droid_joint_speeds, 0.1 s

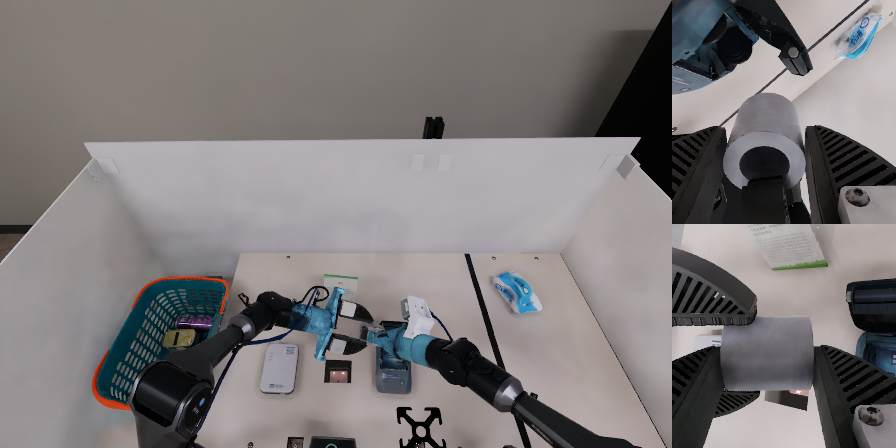R joints 37 66 -41 14 22 30, 260 -56 309, 53 53 -66, 12 -82 -56, 48. L joints -23 93 -56 -75 52 -27, 272 -29 306, 8 -86 -51, 76 -28 59, 44. Camera -128 9 1074, 70 3 -71, 2 -100 -3

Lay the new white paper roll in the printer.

[0.00, 0.00, 0.02, -0.02, 0.01, 0.02, 0.97, 0.00, 0.00, 0.00, 0.00, 0.00, 0.00, 1.00]
